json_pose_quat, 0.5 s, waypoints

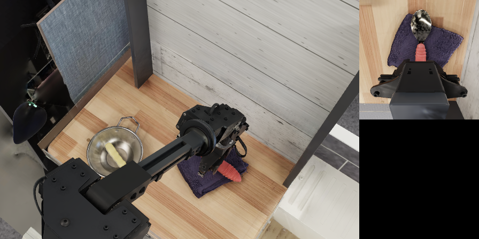R 356 -26 43, -2 1 -100, 100 0 -2, 31. Camera 99 -137 762, 35 26 -90, 60 -80 0
{"arm": {"position": [0.356, -0.026, 0.043], "rotation": [0.010, -0.707, -0.707, 0.003], "gripper": 0.031}}

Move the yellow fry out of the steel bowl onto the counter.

{"arm": {"position": [0.262, 0.131, 0.061], "rotation": [-0.002, -0.796, -0.605, -0.004], "gripper": 0.032}}
